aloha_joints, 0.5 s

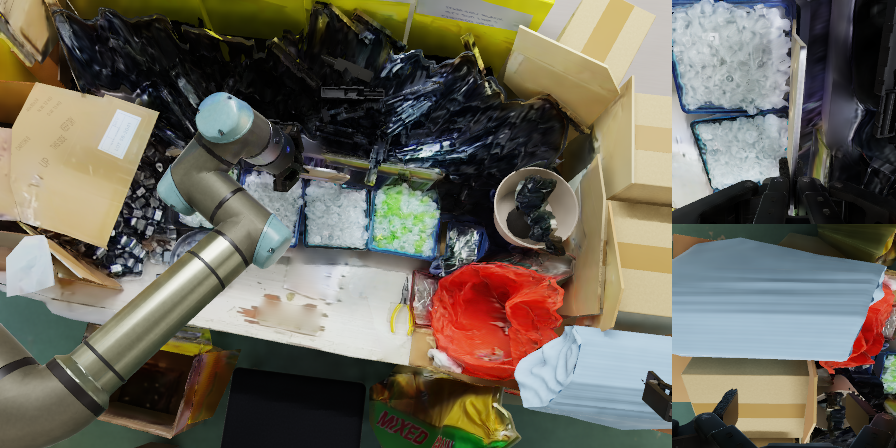R joints 45 -127 111 -94 -71 -41, 368 -531 410, 46 1 -89, -1 100 1, 87. L joints 55 -55 68 -121 -101 57, 699 84 209, 14 -32 -94, 99 -3 16, 4. Camera 309 -32 1293, 25 3 -97, 12 -99 0
[0.954, -0.966, 1.190, -2.104, -1.763, 0.994, 0.05, 0.792, -2.224, 1.940, -1.647, -1.241, -0.717, 1.00]

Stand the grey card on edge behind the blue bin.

[0.959, -0.959, 1.229, -2.140, -1.723, 1.044, 0.00, 0.792, -2.224, 1.940, -1.647, -1.241, -0.717, 1.00]
